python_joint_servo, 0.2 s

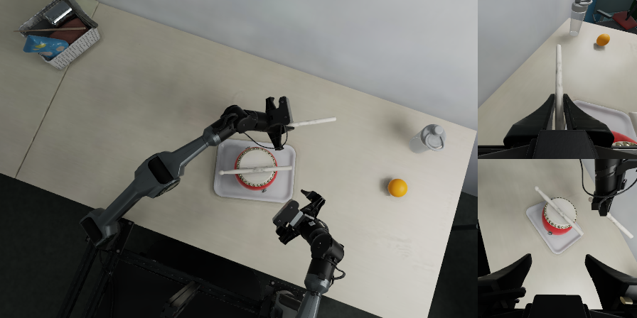R joints -9 69 -47 35 54 -91, 265 -206 192, 38 44 -81, 91 -36 23, 100. L joints -33 146 -137 -31 46 40, 508 -115 135, 37 -64 -68, -86 -52 2, 14. Camera 120 -106 1387, 18 8 -98, 37 -93 0
right.servo_j([-0.150, 1.204, -0.817, 0.612, 0.939, -1.589])
right.gripper.move(0.100)
left.servo_j([-0.581, 2.551, -2.388, -0.537, 0.796, 0.691])
left.gripper.move(0.014)

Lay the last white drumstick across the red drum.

left.servo_j([-0.582, 2.536, -2.374, -0.543, 0.778, 0.703])
left.gripper.move(0.008)
